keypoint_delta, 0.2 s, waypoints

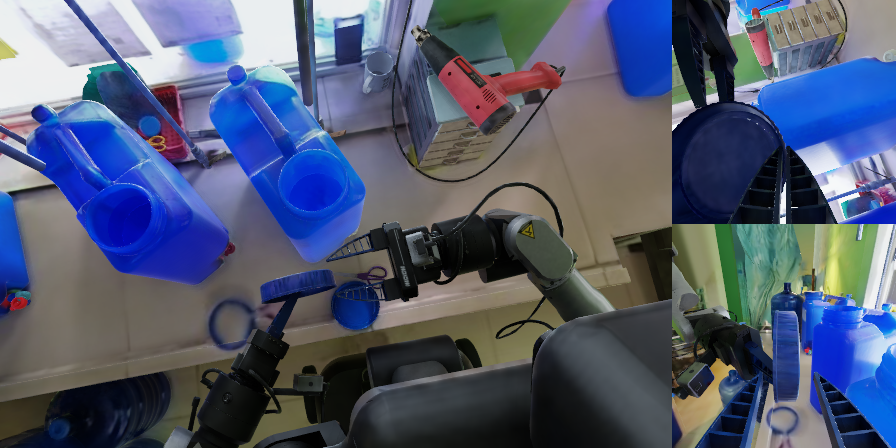R 4 628 66, -97 0 -24, -24 0 97, 50. L -72 683 39, 43 17 89, -25 97 -7, 4. Camera 1022, 0 97 23, 100 0 0

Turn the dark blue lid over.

R492500498491500539510500456 L500500500501496500499505499
